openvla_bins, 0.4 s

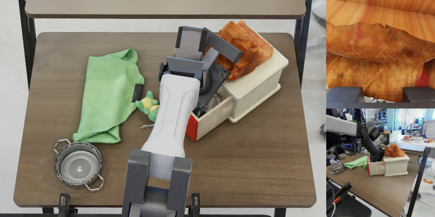R 84 -14 1184, 39 5 92, 74 58 -34, 14. Camera 1056, 0 -50 -87

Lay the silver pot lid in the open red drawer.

128 128 128 128 129 128 95
